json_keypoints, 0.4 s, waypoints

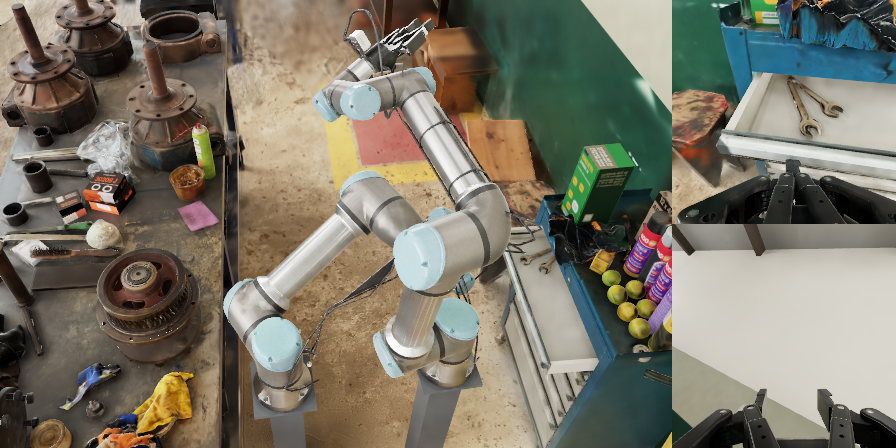R 485 -206 1403, 42 -83 37, -87 -25 43, 56. L 409 -522 612, 5 -74 -68, -100 -7 0, 0. Camera -790 202 2138, 67 -10 -73, -15 -99 0
{"right": {"points": [434.5, -106.5, 1358.4, 517.7, -196.5, 1386.8, 452.0, -215.2, 1419.4]}, "left": {"points": [402.4, -433.4, 693.1, 398.8, -522.3, 612.0, 419.1, -520.8, 612.0]}}

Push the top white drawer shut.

{"right": {"points": [434.6, -106.4, 1358.3, 517.8, -196.4, 1386.8, 452.1, -215.1, 1419.3]}, "left": {"points": [398.6, -467.0, 692.9, 395.0, -556.2, 612.1, 415.0, -554.8, 612.1]}}
